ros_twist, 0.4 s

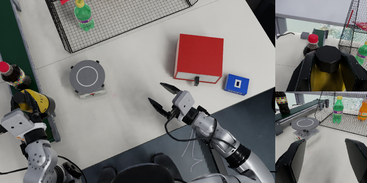R 285 -109 164, 79 60 -11, 60 -80 -1, 54. L 335 243 261, 98 20 -7, 21 -97 12, 30. Camera 78 4 941, 28 -7 -96, -25 -97 0

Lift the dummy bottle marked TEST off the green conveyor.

right_twist: {linear: {x: 0.000, y: 0.000, z: 0.000}, angular: {x: 0.00, y: 0.00, z: 0.00}}
right_gripper: {position: 0.055}
left_twist: {linear: {x: -0.023, y: -0.045, z: 0.013}, angular: {x: -0.07, y: -0.09, z: -0.67}}
left_gripper: {position: 0.000}
